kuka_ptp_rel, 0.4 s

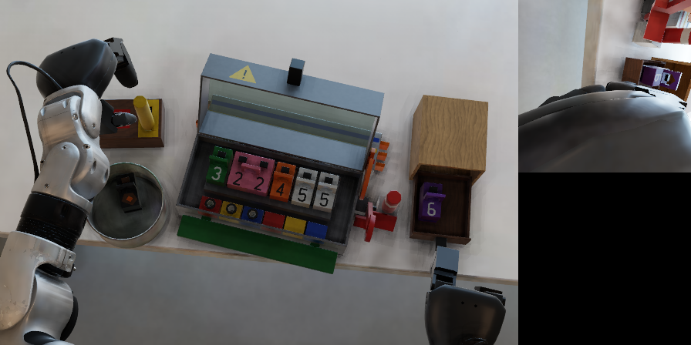R joints 16 -29 31 0 -51 33 -52, 234 -195 27, 65 12 -75, 74 9 67, 0, tips -28 81 130, -25 84 122, -56 38 53. L joints -54 44 -37 28 13 31 -23, 407 196 125, 3 -52 -86, 100 7 -1, 35, tips 30 60 129, 31 103 126, 58 42 50. Camera 44 21 1020, 30 2 -95, 5 -100 0

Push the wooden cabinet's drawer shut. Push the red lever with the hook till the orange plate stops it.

R: PTP_REL {A1 -1.15, A2 0.12, A3 -0.01, A4 0.58, A5 0.12, A6 0.17, A7 0.72}
L: PTP_REL {A1 0.31, A2 -1.61, A3 -0.43, A4 1.61, A5 0.19, A6 -0.59, A7 1.54}
L: GRIP(41.3)
